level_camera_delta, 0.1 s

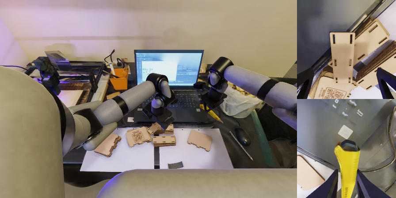R 290 547 460, 0 100 -1, 83 1 56, 25. L 40 564 393, 1 100 1, 69 0 -72, 89. Base. Camera 628, 0 72 70, 100 0 0

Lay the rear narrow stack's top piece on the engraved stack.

R500500500500500500489 L501508498499501500460 B500500500
